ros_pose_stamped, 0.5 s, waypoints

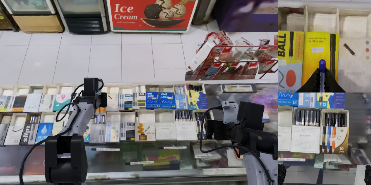R 272 -271 225, 47 2 -88, 0 -100 -2, 94. L 476 219 80, 52 0 -85, 0 -100 0, 8. Camera 40 48 934, 48 -3 -88, -4 -100 1
right_pose: {position: {x: 0.2720, y: -0.2712, z: 0.2246}, orientation: {x: -0.970, y: 0.002, z: -0.245, w: 0.011}}
right_gripper: {position: 0.0938}
left_pose: {position: {x: 0.4763, y: 0.2190, z: 0.0802}, orientation: {x: -0.963, y: -0.001, z: -0.270, w: 0.000}}
left_gripper: {position: 0.0075}

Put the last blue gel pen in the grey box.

right_pose: {position: {x: 0.2720, y: -0.2711, z: 0.2245}, orientation: {x: -0.970, y: 0.002, z: -0.244, w: 0.011}}
right_gripper: {position: 0.0940}
left_pose: {position: {x: 0.4284, y: 0.2204, z: 0.0450}, orientation: {x: -0.987, y: -0.004, z: -0.159, w: 0.003}}
left_gripper: {position: 0.0000}
